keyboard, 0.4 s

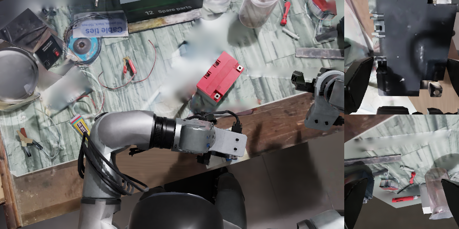R 276 691 168, 4 93 37, -98 -4 21, 81. L 50 788 40, 17 98 -3, -23 1 -97, 81. Camera 864, -5 99 13, 100 5 0

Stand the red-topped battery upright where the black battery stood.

L> d1 r33 w18 q8 l3
